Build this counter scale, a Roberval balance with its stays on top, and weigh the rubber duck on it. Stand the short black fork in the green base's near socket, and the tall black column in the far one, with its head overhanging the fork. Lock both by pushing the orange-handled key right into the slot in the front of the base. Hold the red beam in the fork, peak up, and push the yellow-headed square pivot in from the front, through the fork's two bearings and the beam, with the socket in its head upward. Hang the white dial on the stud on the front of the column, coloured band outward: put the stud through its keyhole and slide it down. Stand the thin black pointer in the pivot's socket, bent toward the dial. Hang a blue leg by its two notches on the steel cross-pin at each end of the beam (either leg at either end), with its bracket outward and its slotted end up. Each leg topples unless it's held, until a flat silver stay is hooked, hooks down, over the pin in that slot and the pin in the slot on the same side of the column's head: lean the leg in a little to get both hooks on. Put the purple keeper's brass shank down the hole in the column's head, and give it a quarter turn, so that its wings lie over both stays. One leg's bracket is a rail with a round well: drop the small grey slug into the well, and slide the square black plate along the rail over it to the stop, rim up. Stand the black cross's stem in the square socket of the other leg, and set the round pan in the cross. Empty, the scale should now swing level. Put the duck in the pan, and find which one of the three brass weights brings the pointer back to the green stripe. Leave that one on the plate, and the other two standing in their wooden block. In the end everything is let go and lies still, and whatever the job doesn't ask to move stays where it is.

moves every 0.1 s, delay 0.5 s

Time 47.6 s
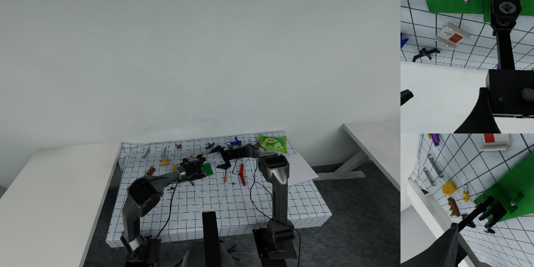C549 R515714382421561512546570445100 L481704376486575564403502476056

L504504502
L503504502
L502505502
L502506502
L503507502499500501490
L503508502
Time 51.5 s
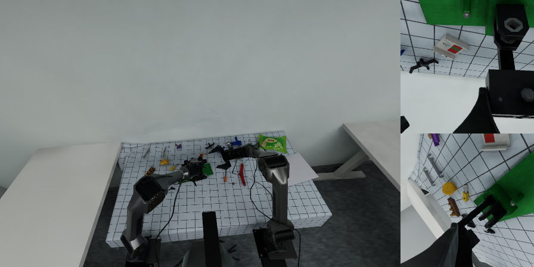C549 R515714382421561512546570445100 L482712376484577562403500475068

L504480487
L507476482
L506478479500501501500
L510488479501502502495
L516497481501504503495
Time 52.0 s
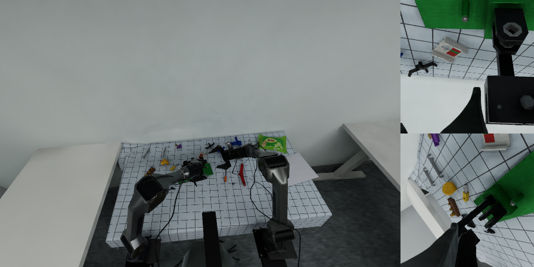C549 R515714382421561512546570445100 L482711376484577562403500475068

L524509483502506503488
L529517486503507503491
L525519490503505503495
L527521491503506502489
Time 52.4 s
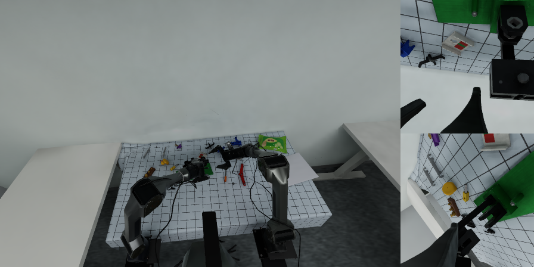C549 R515714382421561512546570445100 L486704372487576564403502477066

L532520492504507501489
L536520493504508500494
L539521492504509499490
L540521491504510499490
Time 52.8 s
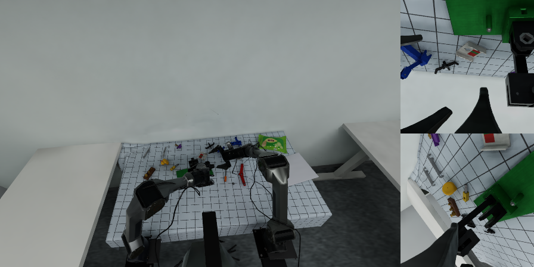C549 R515714382421561512546570445100 L496709366489574566401500484053

L539522491504510500495
L539522491504510500495
L539522491504510499495
L537520491503510499500
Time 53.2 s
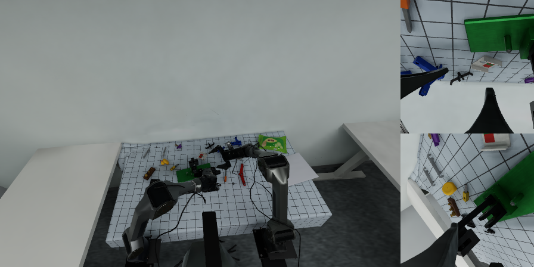C549 R515714382421561512546570445100 L506717364495572569400499493038

L528514493502507499500
L524511494502506500500
L521510495502505500500
L520509495502505500500
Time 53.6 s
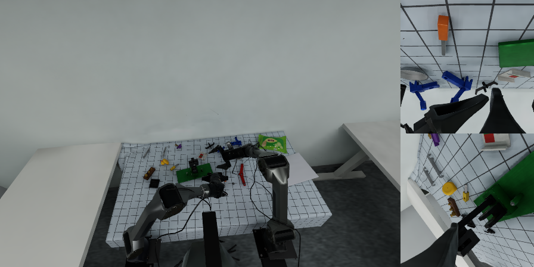C549 R515714382421561512546570445100 L518725361502570571400499504031

L518508496502505499500
L515506497501504499500
L513505497501504499500
L512504497501503500500
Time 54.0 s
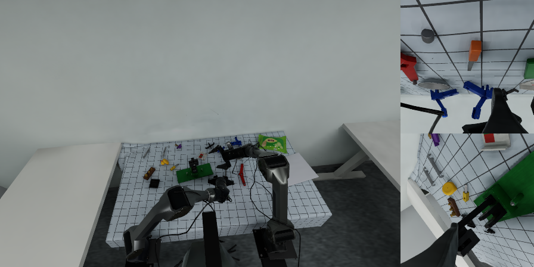C549 R515714382421561512546570445100 L524729360506569572400499510031

L511504497501503500500
L511504497501503500500
L510504497501503500500
L508502498501503500500
